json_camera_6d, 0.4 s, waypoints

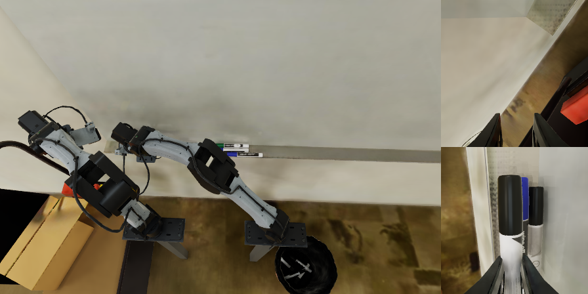R -272 7 1037, -13 3 99, 4 -100 4, 16. L -504 -13 928, -23 0 97, 40 91 10, 28. Camera 965, -1 -47 -88
{"right": {"position": [-0.272, 0.007, 1.037], "rotation": [-0.991, -0.040, -0.127, 0.036, -0.999, 0.039], "gripper": 0.016}, "left": {"position": [-0.504, -0.013, 0.928], "rotation": [0.889, -0.411, 0.204, 0.400, 0.912, 0.096], "gripper": 0.028}}

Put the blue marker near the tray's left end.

{"right": {"position": [-0.268, 0.011, 1.054], "rotation": [-0.992, -0.036, -0.117, 0.030, -0.998, 0.046], "gripper": 0.011}, "left": {"position": [-0.504, -0.013, 0.927], "rotation": [0.888, -0.412, 0.204, 0.400, 0.911, 0.096], "gripper": 0.027}}
